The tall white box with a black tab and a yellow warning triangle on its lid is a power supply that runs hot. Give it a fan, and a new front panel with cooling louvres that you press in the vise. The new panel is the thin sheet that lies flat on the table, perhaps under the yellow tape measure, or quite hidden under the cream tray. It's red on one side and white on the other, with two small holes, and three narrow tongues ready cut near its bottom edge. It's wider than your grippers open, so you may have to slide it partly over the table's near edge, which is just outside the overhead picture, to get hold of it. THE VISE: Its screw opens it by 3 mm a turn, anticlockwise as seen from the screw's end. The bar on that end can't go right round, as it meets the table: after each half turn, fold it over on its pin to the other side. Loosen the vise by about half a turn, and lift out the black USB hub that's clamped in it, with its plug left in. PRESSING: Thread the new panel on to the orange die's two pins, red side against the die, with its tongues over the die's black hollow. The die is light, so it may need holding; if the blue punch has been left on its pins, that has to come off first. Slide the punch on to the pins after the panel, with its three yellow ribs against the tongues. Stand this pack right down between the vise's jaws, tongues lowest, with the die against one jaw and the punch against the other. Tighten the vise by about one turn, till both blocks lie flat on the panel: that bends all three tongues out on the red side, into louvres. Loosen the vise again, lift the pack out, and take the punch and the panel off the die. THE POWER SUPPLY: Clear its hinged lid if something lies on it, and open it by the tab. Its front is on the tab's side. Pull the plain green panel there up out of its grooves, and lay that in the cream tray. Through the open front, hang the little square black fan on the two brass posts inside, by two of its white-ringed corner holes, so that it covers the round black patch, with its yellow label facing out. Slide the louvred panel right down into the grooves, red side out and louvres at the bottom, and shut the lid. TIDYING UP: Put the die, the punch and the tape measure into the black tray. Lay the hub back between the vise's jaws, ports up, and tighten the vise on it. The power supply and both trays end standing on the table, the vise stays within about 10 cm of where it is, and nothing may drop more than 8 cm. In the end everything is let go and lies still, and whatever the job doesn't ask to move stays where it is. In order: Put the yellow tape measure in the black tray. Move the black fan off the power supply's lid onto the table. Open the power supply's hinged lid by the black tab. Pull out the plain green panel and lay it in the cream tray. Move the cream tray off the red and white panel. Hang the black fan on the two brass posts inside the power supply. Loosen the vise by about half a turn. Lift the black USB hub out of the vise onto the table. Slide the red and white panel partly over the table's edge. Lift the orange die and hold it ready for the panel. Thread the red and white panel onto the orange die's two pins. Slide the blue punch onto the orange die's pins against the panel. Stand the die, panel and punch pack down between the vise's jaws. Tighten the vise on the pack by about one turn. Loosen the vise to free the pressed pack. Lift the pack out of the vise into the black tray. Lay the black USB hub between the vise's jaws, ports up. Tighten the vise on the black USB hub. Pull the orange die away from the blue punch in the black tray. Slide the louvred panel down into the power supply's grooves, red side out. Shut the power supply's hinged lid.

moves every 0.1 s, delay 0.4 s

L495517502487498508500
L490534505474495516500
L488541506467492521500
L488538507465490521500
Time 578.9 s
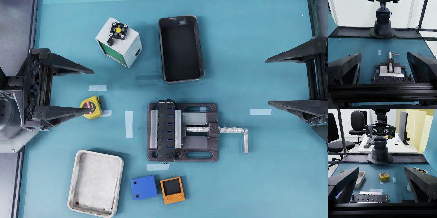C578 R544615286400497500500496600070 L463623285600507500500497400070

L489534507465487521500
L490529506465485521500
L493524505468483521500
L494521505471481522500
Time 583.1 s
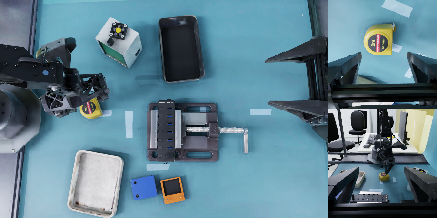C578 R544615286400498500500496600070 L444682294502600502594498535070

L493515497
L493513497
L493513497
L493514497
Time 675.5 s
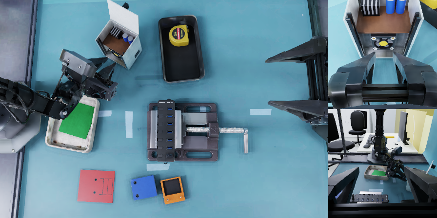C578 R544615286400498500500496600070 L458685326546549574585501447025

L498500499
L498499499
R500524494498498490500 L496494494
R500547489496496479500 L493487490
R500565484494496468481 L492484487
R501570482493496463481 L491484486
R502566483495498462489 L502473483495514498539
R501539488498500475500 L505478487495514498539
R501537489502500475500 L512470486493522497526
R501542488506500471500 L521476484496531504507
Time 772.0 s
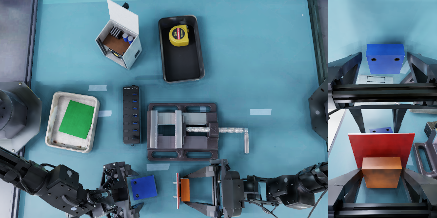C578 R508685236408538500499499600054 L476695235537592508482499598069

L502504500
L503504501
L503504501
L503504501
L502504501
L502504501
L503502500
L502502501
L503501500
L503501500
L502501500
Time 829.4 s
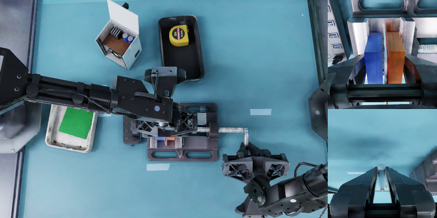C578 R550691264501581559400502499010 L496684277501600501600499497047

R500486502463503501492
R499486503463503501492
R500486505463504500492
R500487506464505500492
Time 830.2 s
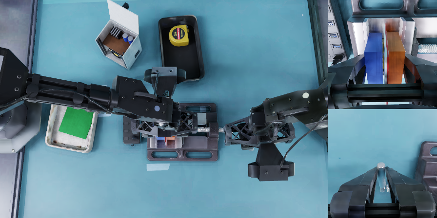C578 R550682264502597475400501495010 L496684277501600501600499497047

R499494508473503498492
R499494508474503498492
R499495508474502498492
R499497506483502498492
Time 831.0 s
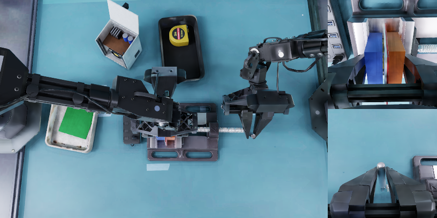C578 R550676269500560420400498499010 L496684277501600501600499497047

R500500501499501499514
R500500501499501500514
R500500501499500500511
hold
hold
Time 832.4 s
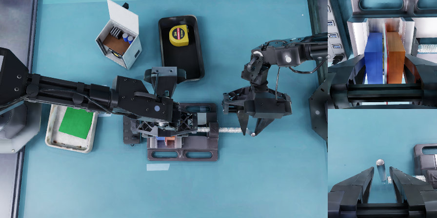C578 R550678271502578438400504502022 L496684277501600501600499497047

R492494504557494504500
R492495504557494503500
R492494503556494502500
R492494501536495502500
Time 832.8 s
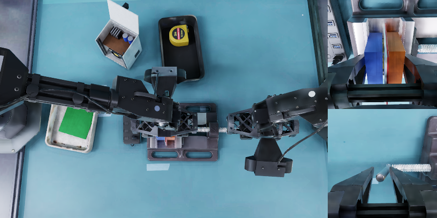C578 R552679271505600502400505504023 L496684277501600501600499497047

R493495499516496502500
R493496500504498502478
R495497499501499502478
R496498499500499502490
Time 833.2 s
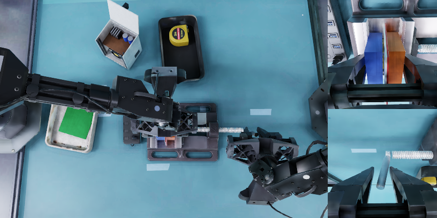C578 R552679273505577564400504503023 L496684277501600501600499497047

R498498499500499501492
R498499499500499501492
R498498498500500501492
R499498502491500501492
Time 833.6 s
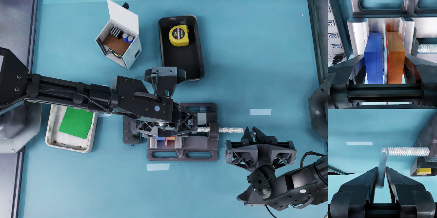C578 R551679273503571571400503501009 L496684277501600501600499497047

R498498504481499501492
R499498507472499501492
R499499508468500502492
R499501509465500502492
R499502509463501502492
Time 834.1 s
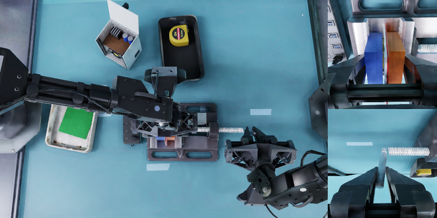C578 R551678273503574567400503501009 L496684277501600501600499497047

R499503509462501502492
R499504509463502502492
R499506507463503502492
R499506507463503502492
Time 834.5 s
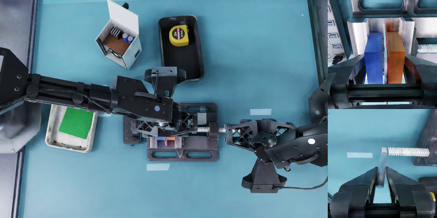C578 R550679276503594533400504499009 L496684277501600501600499497047

R499507506464504502492
R499507505465504501492
R499507503468504500492
R499507503470503499492
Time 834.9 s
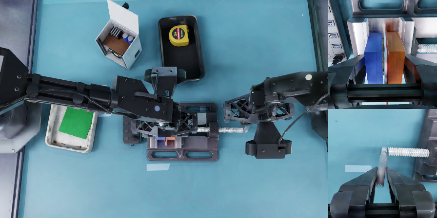C578 R550680280503599487400502496009 L496684277501600501600499497047

R498507502473502499492
R499507501474502499492
R499507501474502499492
R498507501475502499492
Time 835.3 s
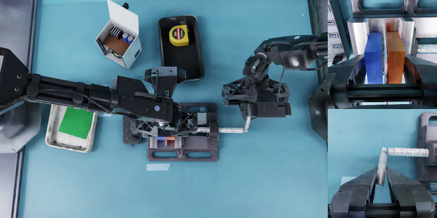C578 R551683282501585448400499497009 L496684277501600501600499497047

R499505500484501499492
R498502500493501500492
R498501501
hold
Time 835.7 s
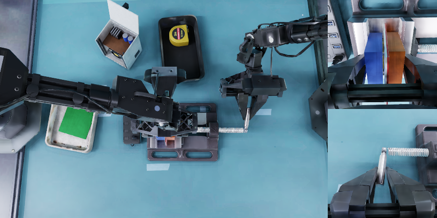C578 R551685283500564423400499499009 L496684277501600501600499497047

R498500501
R498500501
hold
hold
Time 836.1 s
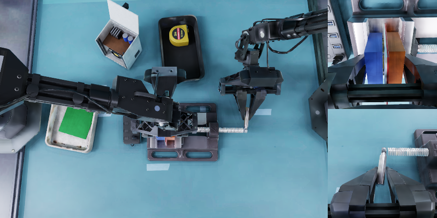C578 R551686283500556417400499499009 L496684277501600501600499497047

hold
R499500500500500500514
R498500501501501500508
R499500500500500500505
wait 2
R502499499
R506499499511514498500
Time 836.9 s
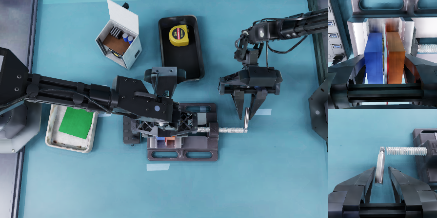C578 R550686283499556417400499500018 L496684277501600501600499497047

R510499499522528496500
R514499498529536494500
R516501497530537492500
R516502493529536488500
R516503491527536485500
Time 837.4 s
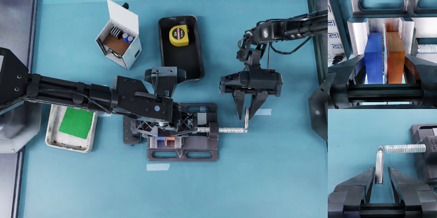C578 R550686283492562422401501510017 L496684277501600501600499497046

R515504490524532483500
R510503493517519489500
R510503494516518487500
R511503494516527480500
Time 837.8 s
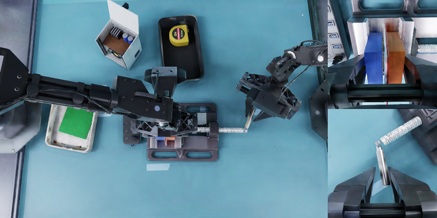C578 R554686282474587458419504558017 L496684277501600501600499497046

R508502489517531476500
R505502486511535483500
R502502485506540493500
R499503483502543499500
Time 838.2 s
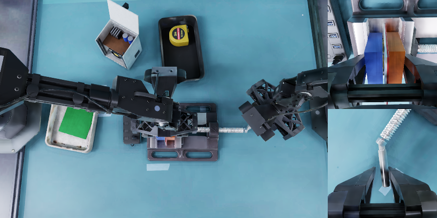C578 R558688279485598486447504585017 L496684277501600501600499497046

R496503481501545500500
R493503482503542509500
R490503483507539517500
R489502485513535522500
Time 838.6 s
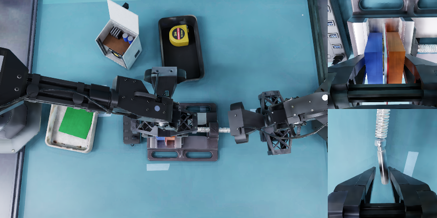C578 R560689275502600499498501600017 L496684277501600501600499497046

R489501487518533524500
R488501490523531521500
R487501492525530519500
R483499494528531516500
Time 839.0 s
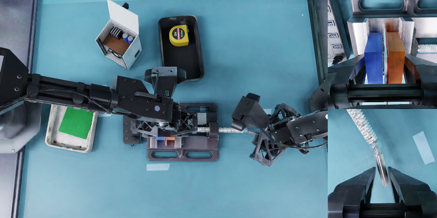C578 R558690270492599507556499583017 L496684277501600501600499497046

R483498495530533513500
R483497498531535508500
R484496499531536505500
R488496499520523503500
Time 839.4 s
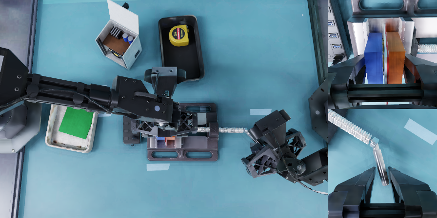C578 R555690267480589541588498547017 L496684277501600501600499497046

R493497500510509501500
R496497501503502501500
R499498501
R499498502501499502483
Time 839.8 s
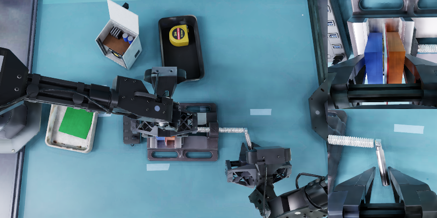C578 R550690266498567575600497505017 L496684277501600501600499497046

R498498502501499502483
R498497502501499501492
R499497502501499501492
R499497502501499501492
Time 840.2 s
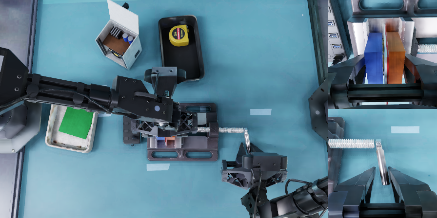C578 R550690266503563578600497499013 L496684277501600501600499497046

R499497501
R499497502
R499497502
R499497502
R499497502
R499497502
R499497502
R499497501
R499498501
R499498501
R499498501
R499497501
R499498501
R499498501
R499497501
R499498501
R499498501
R499497501
R499498501
R499497501
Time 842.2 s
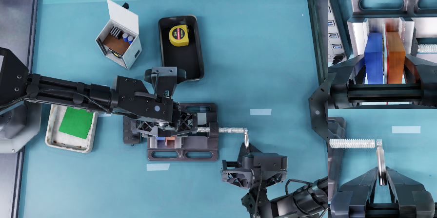C578 R549690266502563578600498500009 L496684277501600501600499497046

R499498501
R499498501
R499498501
R499498501
R499498501
R498498500500500500514
R499497501500500500514
R500498501500500500511
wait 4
R501499499498501500500
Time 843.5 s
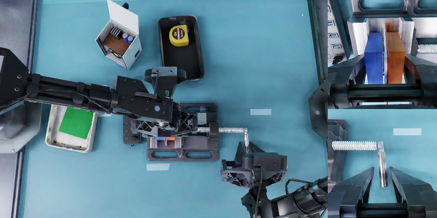C578 R549689266501562578600498500022 L496684277501600501600499497046

R501498499496500500500
R500498499497500500500
hold
R501501499499500499479
R501501500500500499479
R500501499500500499491
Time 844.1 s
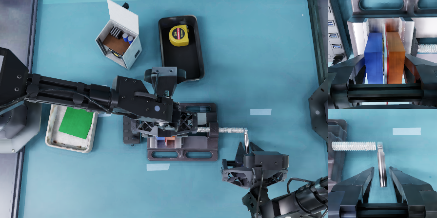C578 R549688266501564577600499500022 L496684277501600501600499497046

R500501500500500499491
R500500500500500499491
R500498499490500499491
R500494498480500499491
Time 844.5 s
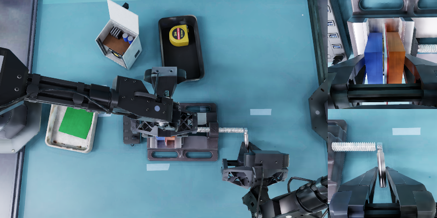C578 R549688266501564577600499500010 L496684277501600501600499497046

R500492498473500500491
R500491499471500500491
R500490499467500500491
R500489501464501500491
R500488502462502500491
R500488503461502500491
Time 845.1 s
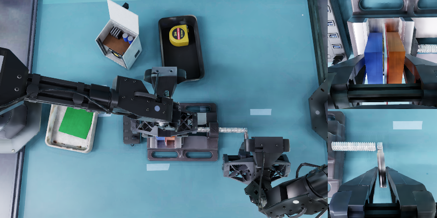C578 R549686266501580560600498501010 L496684277501600501600499497046

R500489504461502501491
R499489506461503501491
R499490507461504500491
R498491508462504499491
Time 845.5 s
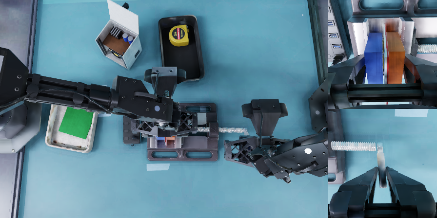C578 R549683267501598519600498503010 L496684277501600501600499497046

R498492508465504499491
R498494507467504499491
R497495505469504498491
R497496505470504498491
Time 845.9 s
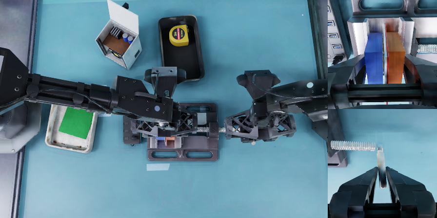C578 R549680270501596473600500504011 L496684277501600501600499498046

R497497502480503498491
R496498500489503498491
R497498498495502498491
R497499498497501499491
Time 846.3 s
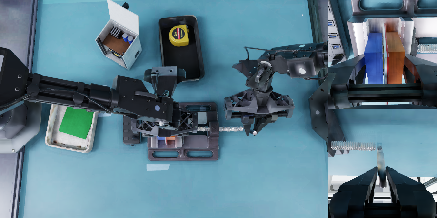C578 R550678273500580439600503503011 L496684277501600501600499498046

R497499498497501499491
R497499498497501499491
R497498498497500499491
R497499498497500499491
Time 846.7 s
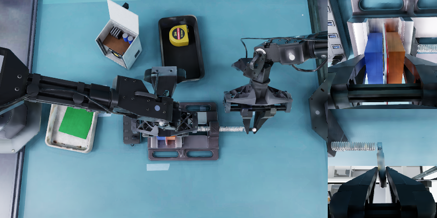C578 R550678274499572431600502501010 L496684277501600501600499498046

R497499498497501499514
R497499498497501499513
R497499498498501499510
R496501499
R495501500
R495501500
R495501500
R495502501518501500500
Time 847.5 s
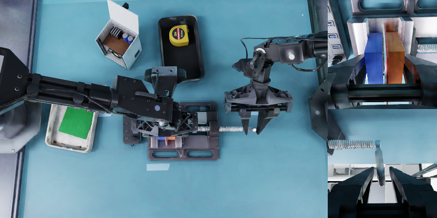C578 R550677273500571430600501501022 L496684277501600501600499498046

R495503503537501500500
R495502501549498502500
R495501501551496503500
R493500503552495504500
R491499504553494503500
R490498504553494502500
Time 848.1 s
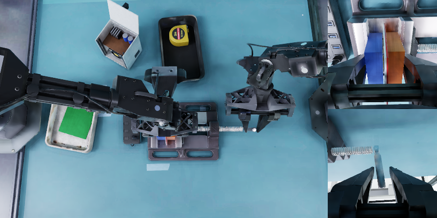C578 R551678275502588452600496497022 L496684277501600501600499498046

R491499503554494501500
R493499503554495500500
R493498501554496499500
R494499499535497499500
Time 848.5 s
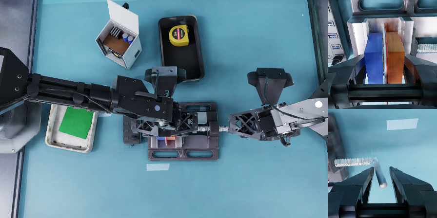C578 R551677276503599515600498496022 L496684277501600501600499497046

R495501498516497499500
R496502499505498500478
R497503498501499500478
R498504498501500500490
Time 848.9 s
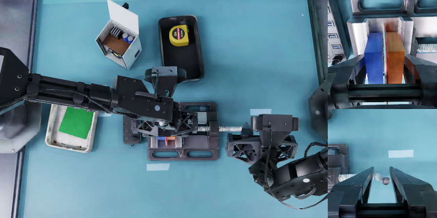C578 R550676277503571571600498498022 L496684277501600501600499497046

R498504498501500499493
R498503498501500499493
R498503498501500499493
R498505501491499499493
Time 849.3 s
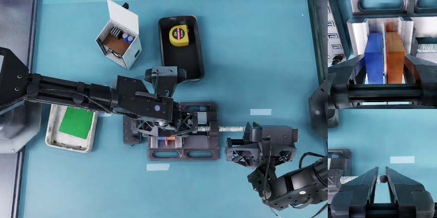C578 R550675277501565576600499499008 L496684277501600501600499497046

R498506504481499499493
R499507507473500499493
R500507508471501500493
R499509509467501500493
R500511509464501500493
R500513508462501500493
